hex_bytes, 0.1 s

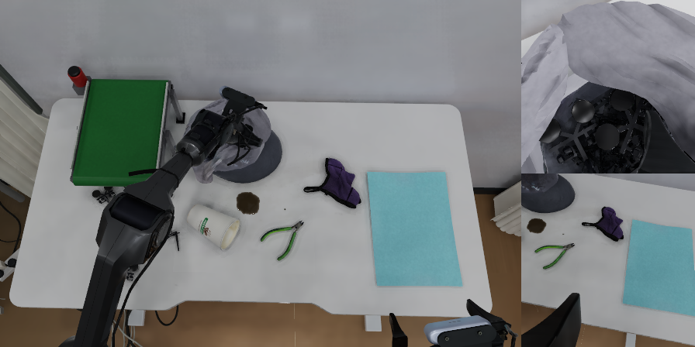R 281 761 48, -9 66 75, 98 -5 17, 125. L -56 960 490, 20 90 40, 90 -2 -43, 27. Camera 1116, -1 93 37, 100 1 0

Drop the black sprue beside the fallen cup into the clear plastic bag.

8008008008008008000008028047FA7FC7FA7FDC62
